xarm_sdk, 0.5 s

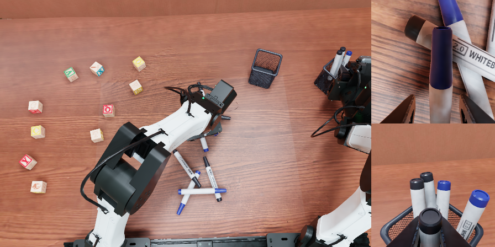R 462 -406 113, 94 -13 -32, -14 -99 1, 14. L 335 10 23, 20 5 -98, 25 -97 0, 36. Camera 29 32 896, 35 2 -94, -3 -100 -3
right.set_servo_cartesian([461.9, -405.8, 113.2, 179.1, -71.3, -7.0])
right.set_gripper_position(118)
left.set_servo_cartesian([335.0, 9.6, 22.6, -179.9, -12.0, 14.4])
left.set_gripper_position(309)

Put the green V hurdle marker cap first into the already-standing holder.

right.set_servo_cartesian([461.9, -405.8, 113.2, 179.3, -71.3, -7.2])
right.set_gripper_position(73)
left.set_servo_cartesian([335.6, 11.0, 20.7, -179.3, -12.3, 14.4])
left.set_gripper_position(304)
